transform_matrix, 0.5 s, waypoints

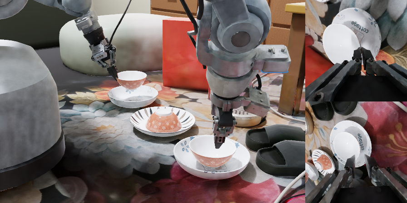R 312 -410 111, 21 36 -91, -46 -79 -41, 23. L 301 162 91, 37 -18 -91, -83 38 -41, 4. Camera -91 -918 444, 41 84 -36, 90 -44 0
right matrix: 0.864 -0.458 0.207 0.312 -0.503 -0.787 0.357 -0.410 0.000 -0.413 -0.911 0.111; gripper: 0.023
left matrix: -0.418 -0.829 0.372 0.301 -0.909 0.379 -0.175 0.162 0.004 -0.412 -0.911 0.091; gripper: 0.004

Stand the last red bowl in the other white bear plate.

right matrix: 0.864 -0.458 0.207 0.312 -0.503 -0.787 0.357 -0.410 -0.001 -0.413 -0.911 0.111; gripper: 0.024
left matrix: -0.416 -0.838 0.354 0.304 -0.909 0.368 -0.195 0.157 0.034 -0.403 -0.915 0.050; gripper: 0.000
